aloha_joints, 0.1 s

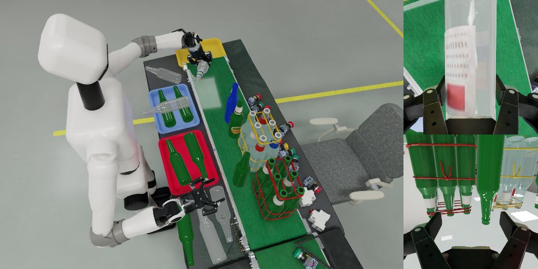R joints 21 -23 -12 -121 -122 7 -14, 387 -304 230, 98 20 0, -20 98 0, 88. L joints -59 50 -57 -54 27 54 -41, 513 488 148, 38 3 -93, 86 -37 34, 64. Camera 227 -661 1215, 13 53 -84, 97 -23 0
[-1.031, 0.877, -1.004, -0.940, 0.480, 0.947, -0.711, 0.72, 0.364, -0.400, -0.211, -2.120, -2.127, 0.120, -0.246, 0.99]

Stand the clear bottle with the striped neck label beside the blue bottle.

[-0.914, 0.876, -0.743, -1.030, 0.724, 1.023, -0.577, 0.25, 0.364, -0.400, -0.211, -2.120, -2.127, 0.120, -0.246, 1.00]
